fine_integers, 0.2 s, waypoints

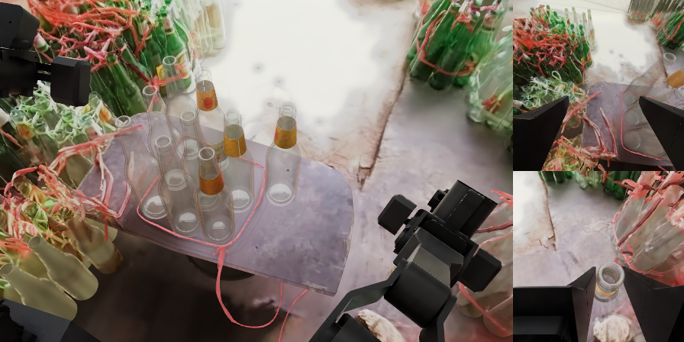R 379 -416 53, 61 -30 -73, -44 -90 0, 26. L 357 233 282, 76 0 -65, 2 -100 1, 86. Camera -13 -195 696, 55 16 -82, 29 -96 0
37913,-41646,5310,27066,-6335,10591,2603,35736,23294,28171,28511,325,13087,8580

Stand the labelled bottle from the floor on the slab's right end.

37998,-41661,6537,27018,-6336,10749,0,35735,23294,28168,28512,321,13087,8600
